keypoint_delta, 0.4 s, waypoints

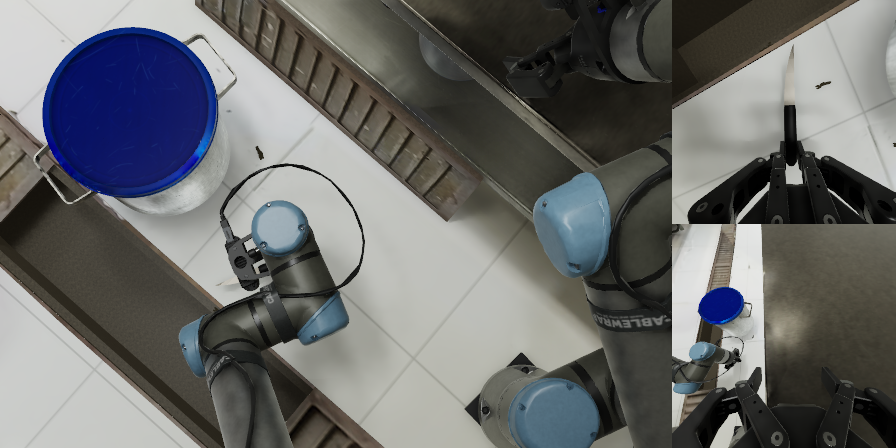R 221 868 340, -31 88 36, 73 -2 68, 87. L -70 1402 165, 0 100 0, -39 0 92, 18. Camera 1436, 0 99 15, 100 0 0

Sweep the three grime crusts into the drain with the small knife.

R500500500 L520504584546484550520494582
